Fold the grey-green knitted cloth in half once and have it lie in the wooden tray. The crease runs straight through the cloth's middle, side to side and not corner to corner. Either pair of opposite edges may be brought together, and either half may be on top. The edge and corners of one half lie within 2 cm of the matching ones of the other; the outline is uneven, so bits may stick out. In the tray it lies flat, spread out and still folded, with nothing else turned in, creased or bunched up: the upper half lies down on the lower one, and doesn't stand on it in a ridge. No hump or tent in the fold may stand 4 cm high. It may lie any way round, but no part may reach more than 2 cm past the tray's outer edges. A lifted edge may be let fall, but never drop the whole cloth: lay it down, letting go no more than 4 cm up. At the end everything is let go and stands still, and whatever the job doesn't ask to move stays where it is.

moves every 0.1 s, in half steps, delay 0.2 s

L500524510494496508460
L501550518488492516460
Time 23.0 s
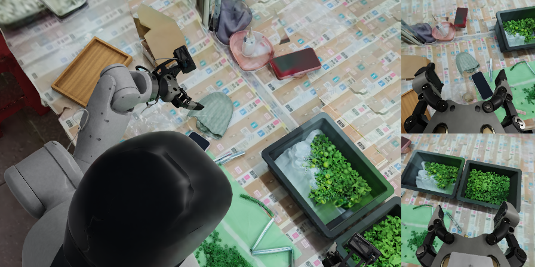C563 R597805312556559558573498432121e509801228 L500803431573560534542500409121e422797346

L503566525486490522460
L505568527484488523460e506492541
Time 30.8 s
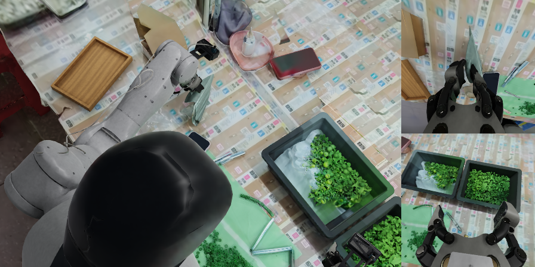C563 R597805312556559558573498432121e509801228 L497831451519595525573503432009e435785376

L421464509507502508492
L429476503503502505492e409466522
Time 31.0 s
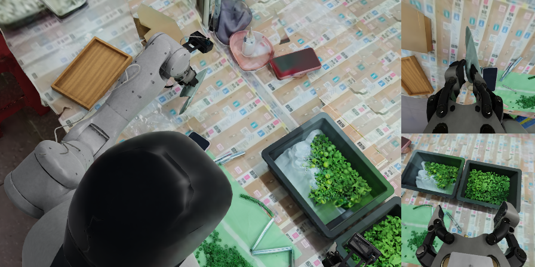C563 R597805312556559558573498432121e509801228 L491825452520594527574504432009e427783379

L421486509505502507493
L421494509506502505493
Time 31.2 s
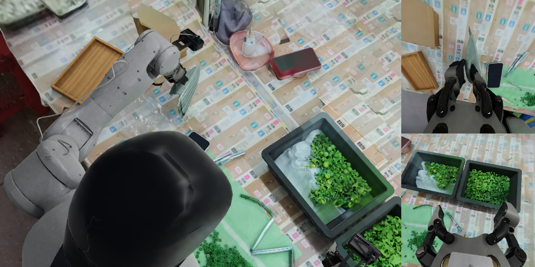C563 R597805312556559558573498432121e509801228 L484822452519594527573505432009e417780381

L454496507e444472507
L452494506503502502493e439462510
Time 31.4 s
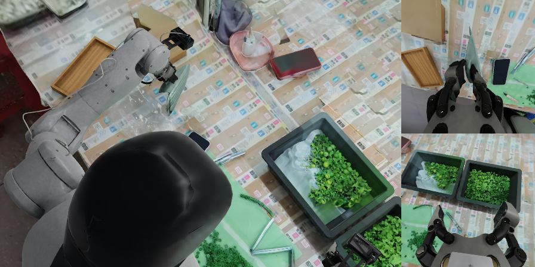C563 R597805312556559558573498432121e509801228 L477822452518594528572507431009e410778382

L437492506503504505493
L421494509503502505493
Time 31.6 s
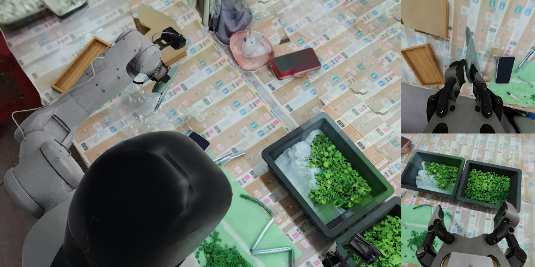C563 R597805312556559558573498432121e509801228 L473822452518594528572507431009e404775382

L452494506e448462502
L451494507503500502493e445452505
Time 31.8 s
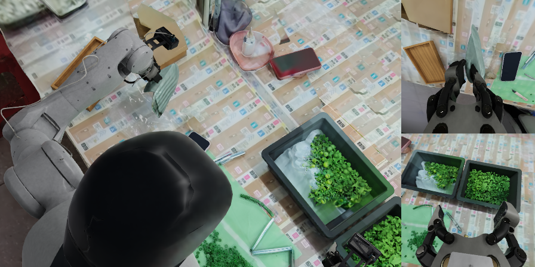C563 R597805312556559558573498432121e509801228 L465821453516594529571509430009e399772382

L436494511505502507493
L422496512505502507493
